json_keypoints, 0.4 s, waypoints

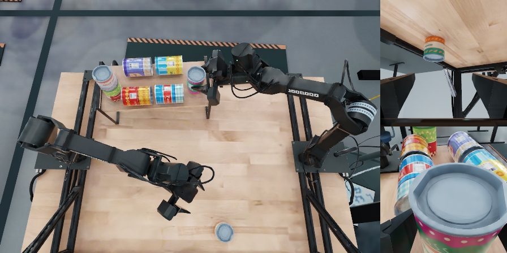R 236 -3 219, 12 92 -38, 99 -13 1, 63. L -163 -3 140, -43 -63 -64, 84 -55 -3, 79. Camera -173 21 899, 33 -1 -95, 1 -100 1
{"right": {"points": [221.5, -113.0, 264.1, 194.7, 2.6, 218.7, 277.2, -8.0, 219.2]}, "left": {"points": [-111.3, 72.9, 217.3, -121.7, -29.8, 138.6, -204.9, 24.5, 141.4]}}

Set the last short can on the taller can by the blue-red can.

{"right": {"points": [222.3, -111.6, 238.6, 206.9, 2.5, 193.4, 266.4, -5.0, 194.0]}, "left": {"points": [-146.6, 22.5, 197.0, -168.2, -79.6, 119.7, -245.0, -16.4, 121.7]}}
